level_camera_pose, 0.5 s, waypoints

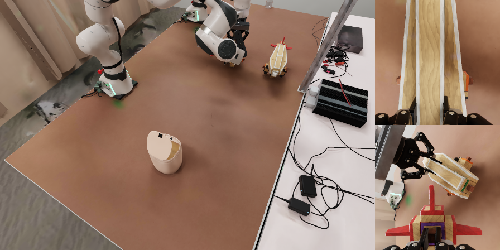R 163 612 980, 11 54 84, 35 77 -54, 13. L 280 702 1198, 0 100 -1, -97 0 25, 32. Camera 848, -3 78 62, 100 3 0
R541653495511554584535577446013 L570675550500600499403500525032

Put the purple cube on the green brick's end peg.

R554683489527504596501600495000 L570675550500600500403500524000
